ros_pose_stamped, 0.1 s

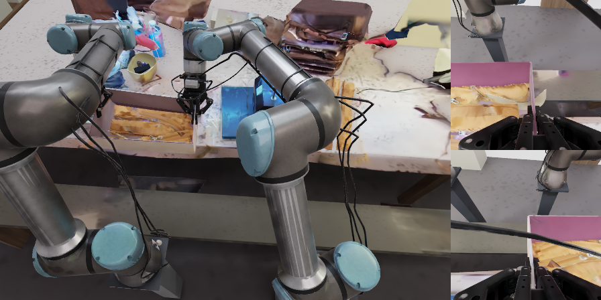R 459 172 401, -49 1 -87, -1 100 2, 6. L 455 528 408, -46 1 -89, -2 100 2, 6. Camera -155 22 1158, 55 3 -84, 8 -100 1
right_pose: {position: {x: 0.4587, y: 0.1721, z: 0.4008}, orientation: {x: 0.008, y: -0.967, z: -0.006, w: 0.256}}
right_gripper: {position: 0.0061}
left_pose: {position: {x: 0.4550, y: 0.5283, z: 0.4077}, orientation: {x: 0.012, y: -0.971, z: -0.006, w: 0.239}}
left_gripper: {position: 0.0055}

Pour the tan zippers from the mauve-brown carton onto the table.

right_pose: {position: {x: 0.4823, y: 0.1719, z: 0.4028}, orientation: {x: 0.010, y: -0.984, z: -0.008, w: 0.179}}
right_gripper: {position: 0.0003}
left_pose: {position: {x: 0.4774, y: 0.5290, z: 0.4095}, orientation: {x: 0.012, y: -0.987, z: -0.004, w: 0.161}}
left_gripper: {position: 0.0000}
